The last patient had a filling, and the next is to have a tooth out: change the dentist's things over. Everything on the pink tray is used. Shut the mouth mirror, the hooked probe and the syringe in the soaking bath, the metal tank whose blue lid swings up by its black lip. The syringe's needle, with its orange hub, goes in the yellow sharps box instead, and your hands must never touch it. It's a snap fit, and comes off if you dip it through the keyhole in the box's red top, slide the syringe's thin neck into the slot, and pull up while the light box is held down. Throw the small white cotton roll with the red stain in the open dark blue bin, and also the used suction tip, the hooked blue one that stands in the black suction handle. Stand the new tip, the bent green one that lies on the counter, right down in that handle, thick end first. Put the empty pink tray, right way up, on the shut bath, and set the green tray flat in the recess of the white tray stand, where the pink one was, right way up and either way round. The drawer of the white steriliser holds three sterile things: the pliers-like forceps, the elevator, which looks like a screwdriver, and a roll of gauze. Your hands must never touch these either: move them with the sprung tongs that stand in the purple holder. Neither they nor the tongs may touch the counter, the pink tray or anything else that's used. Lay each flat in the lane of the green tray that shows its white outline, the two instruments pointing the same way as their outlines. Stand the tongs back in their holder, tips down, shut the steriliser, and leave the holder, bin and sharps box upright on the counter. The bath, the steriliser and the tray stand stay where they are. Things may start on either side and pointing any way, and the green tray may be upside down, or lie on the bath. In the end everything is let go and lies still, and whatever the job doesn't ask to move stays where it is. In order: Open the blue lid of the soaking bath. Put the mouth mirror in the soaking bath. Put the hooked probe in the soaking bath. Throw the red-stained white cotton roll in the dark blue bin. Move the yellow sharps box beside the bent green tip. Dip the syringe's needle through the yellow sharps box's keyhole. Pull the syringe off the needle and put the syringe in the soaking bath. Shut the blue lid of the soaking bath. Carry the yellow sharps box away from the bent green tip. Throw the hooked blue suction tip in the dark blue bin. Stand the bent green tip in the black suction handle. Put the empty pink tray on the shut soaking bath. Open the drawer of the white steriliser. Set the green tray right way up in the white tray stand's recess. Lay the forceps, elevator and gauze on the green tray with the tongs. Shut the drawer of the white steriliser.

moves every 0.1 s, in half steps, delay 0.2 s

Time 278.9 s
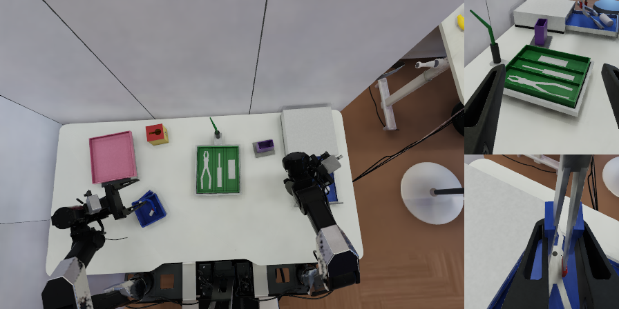C578 R587700288577540550555499416020 L432683261591500541541500409070

R502490500
R502492500
R502494500
R502494500
R500496500
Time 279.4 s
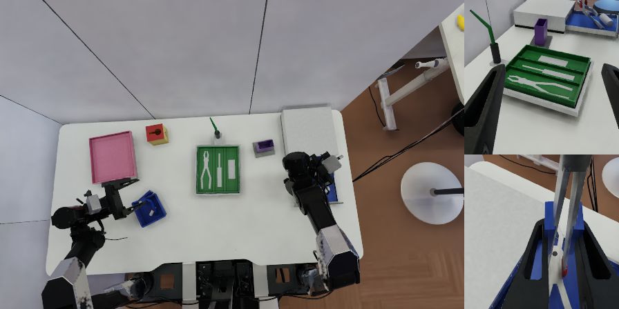C578 R587700288577540549554499416020 L432683261591500541541500409070

hold
hold
hold
R470494502500492500490
R439488502500484500490
R417484504500478500490
